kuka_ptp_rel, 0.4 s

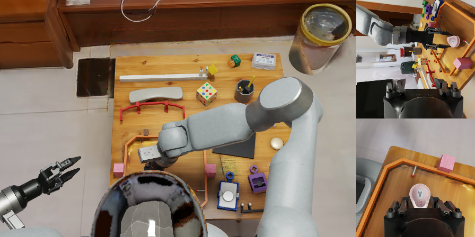R joints 19 79 -101 94 58 -26 -18, 325 73 45, -10 34 -94, 95 30 1, 45. L joints 26 16 74 -117 45 -12 -42, 308 260 244, 61 -73 -30, -19 23 -95, 66. Camera -64 -32 1318, 44 0 -90, 0 -100 0

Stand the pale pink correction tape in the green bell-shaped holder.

R: PTP_REL {A1 6.38, A2 -6.68, A3 -2.11, A4 4.92, A5 -10.29, A6 5.98, A7 -8.49}
R: GRIP(0.0)
L: GRIP(66.6)
